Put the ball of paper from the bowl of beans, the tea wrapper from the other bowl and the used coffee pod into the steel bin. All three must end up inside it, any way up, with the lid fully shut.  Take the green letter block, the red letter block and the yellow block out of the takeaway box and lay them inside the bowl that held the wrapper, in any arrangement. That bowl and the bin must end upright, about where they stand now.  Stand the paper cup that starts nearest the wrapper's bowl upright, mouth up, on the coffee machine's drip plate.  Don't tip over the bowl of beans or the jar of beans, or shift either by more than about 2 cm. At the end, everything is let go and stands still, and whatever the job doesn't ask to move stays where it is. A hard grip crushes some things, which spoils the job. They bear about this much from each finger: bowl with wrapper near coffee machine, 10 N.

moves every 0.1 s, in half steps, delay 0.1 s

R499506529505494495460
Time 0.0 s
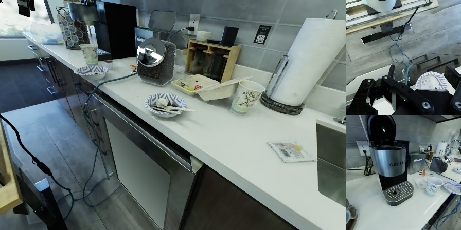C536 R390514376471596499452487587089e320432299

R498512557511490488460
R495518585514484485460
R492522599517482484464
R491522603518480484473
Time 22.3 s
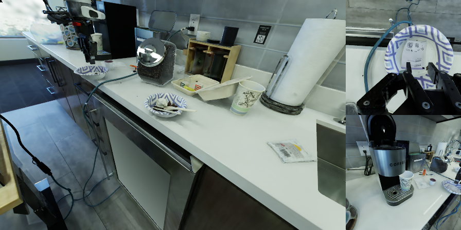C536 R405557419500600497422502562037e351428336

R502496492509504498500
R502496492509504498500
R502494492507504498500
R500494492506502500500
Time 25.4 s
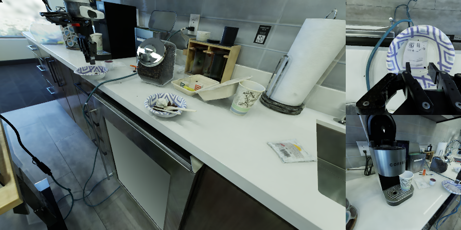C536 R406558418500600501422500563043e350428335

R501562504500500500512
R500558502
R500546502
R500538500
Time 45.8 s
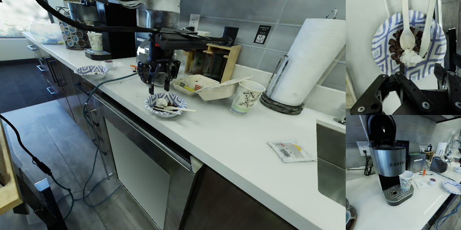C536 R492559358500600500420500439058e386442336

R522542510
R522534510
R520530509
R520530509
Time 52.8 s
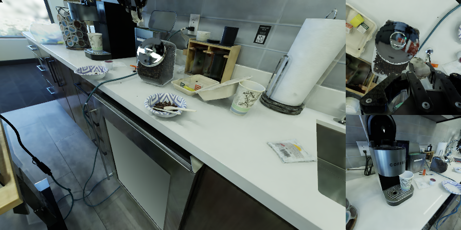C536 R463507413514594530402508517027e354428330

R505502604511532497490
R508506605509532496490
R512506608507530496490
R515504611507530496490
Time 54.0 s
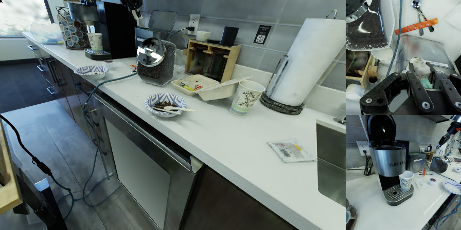C536 R455506455527589537416504554027e360431342

R524502626511528497490
R526504626511528497490
R537508625509524496490
R545512625507522496490
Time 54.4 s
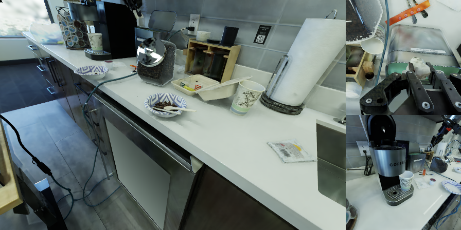C536 R454505469531587537422501563027e364435350

R558518620505518495490
R570526615501514496490
R577540604499510498490
R580550599496508499490
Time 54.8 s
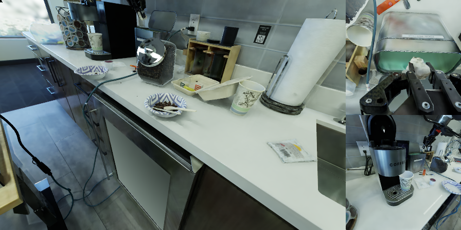C536 R458507483533586538426499567027e370442360

R574570585494508500490
R566584574491506502490
R557596562491506502490
R547594551491506502490
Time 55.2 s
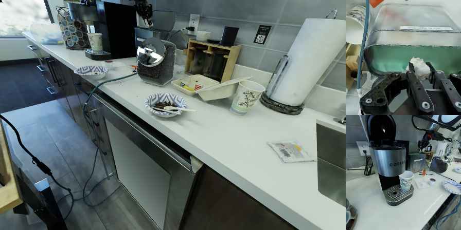C536 R465516492531588536427498568027e377453370

R541586541494504500490
R535572534494504500490
R529552526494504499490
R526542521494504499490
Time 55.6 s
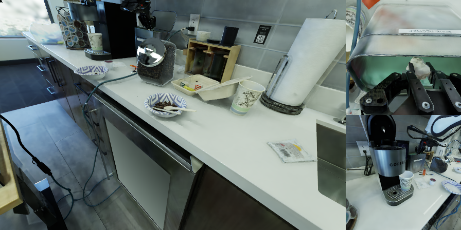C536 R468527496529590533427498569027e381463376

R522536518
R522536518
R521536516
R519536513497502497490
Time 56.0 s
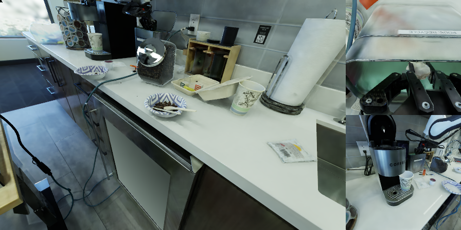C536 R469531497528591532428498569027e383467378

R519534513496502499490
R519534513
R519532513
R517528513
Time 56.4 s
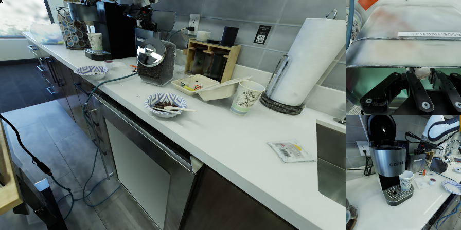C536 R470534498528591531428498569027e384469379

R516522510
R514518510
R515516508
R513516507
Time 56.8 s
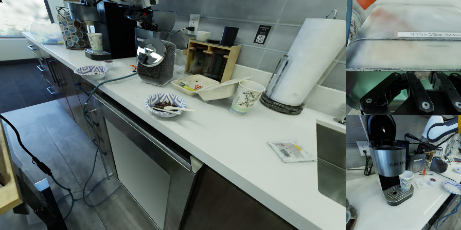C536 R470535498528591531428498569027e384471379

R513516507
R513512507
R513504507
R511496505
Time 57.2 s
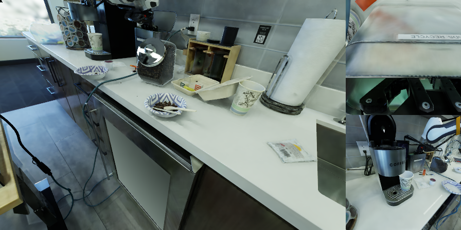C536 R471538499527591530428499569027e385473380

R506492501
R502492500
R500494498
hold
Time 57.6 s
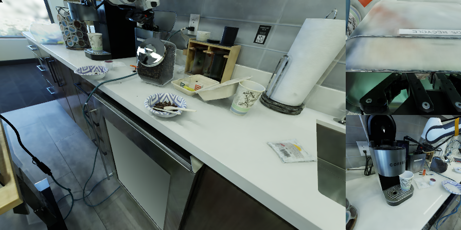C536 R472537500529591530428500569027e385475381

hold
R499502498
R499502498
R499502498
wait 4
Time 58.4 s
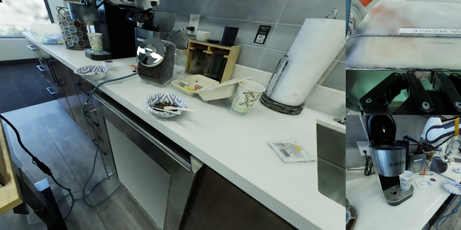C536 R472537500529591530428500569027e385475381

hold
hold
hold
hold
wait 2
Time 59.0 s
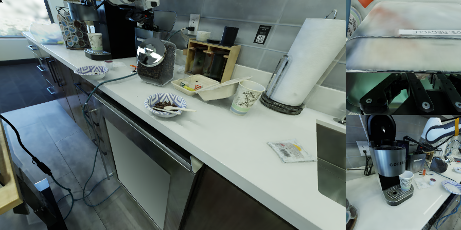C536 R472538499529591530428500570027e385475381

hold
R498498500498500500535
R498498500498500500535
R498498500498500500535
R498498500500500500527
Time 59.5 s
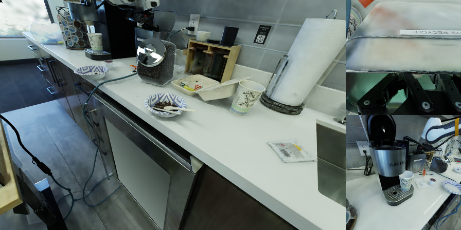C536 R472538499529591530428500570040e385475381

R498498500500500500518
R498498500500500500509
hold
hold
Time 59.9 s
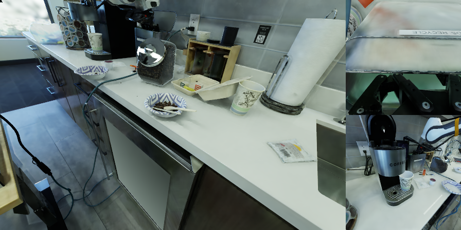C536 R472538499529591530428500570062e385475381

hold
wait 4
R490454489503500497500
R481408479508500494500
R471370466511500490500
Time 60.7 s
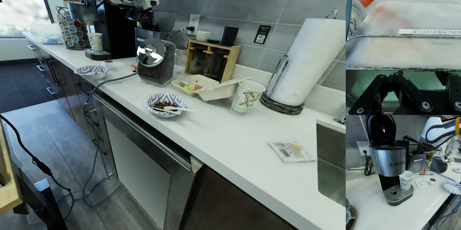C536 R472535499530591530428500570062e384472380

R464354454511500488500
R461378432504496491500
R461408418500494494500
R464446404497490497500
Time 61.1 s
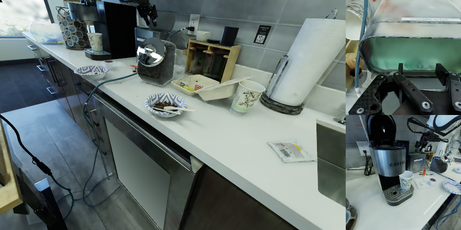C536 R468514494534588534428501570062e379458373

R470470400494486499500
R479490427494486499500
R483492428494482499500
R485490430494476499500
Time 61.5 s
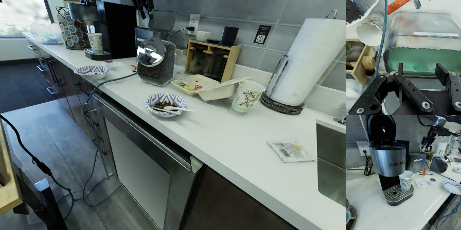C536 R465508480534589530427504569062e373446363

R495488422492468498500
R504484419490464498500
R514484419488458499500
R522488421486454499500
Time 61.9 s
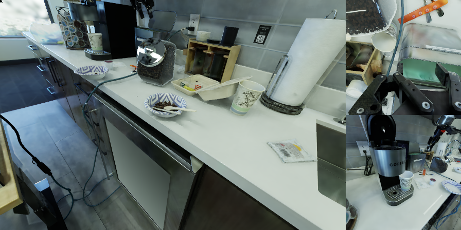C536 R466507467532591527421510560062e371440356

R530490429486450499500
R537492435486448499500
R542494440484446498500
R547494446484446496500
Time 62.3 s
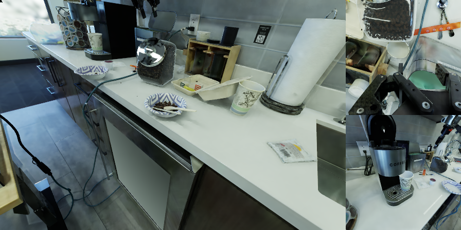C536 R472506452529593524411517541062e371438350

R550494451486446497500
R555492454486446497500
R559492455486446499500
R564490458488446499500
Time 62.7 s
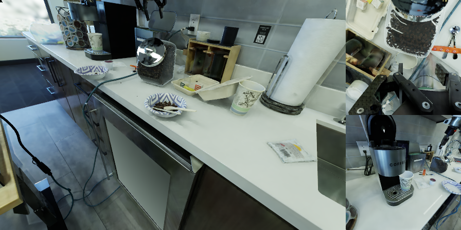C536 R480507440526595519404523518062e373438348

R571494464490448499500
R576500470490448499500
R581508473492450500500
R584512476492452500500
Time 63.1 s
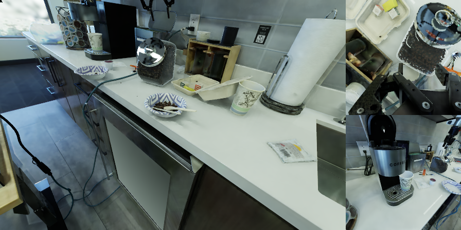C536 R488507427523596514403524495062e376439346

R588516477494454500500
R590518477494456500500
R592520478496458501500
R594522480498460501500
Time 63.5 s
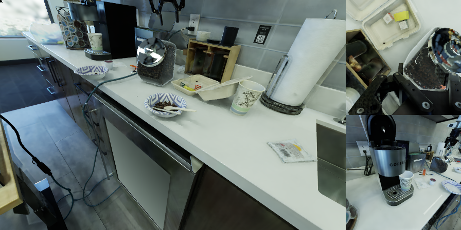C536 R497510418521597511406523475062e382442346

R596526481498462501500
R596528481498464501500
R595538483498464501500
R595546485497466503500
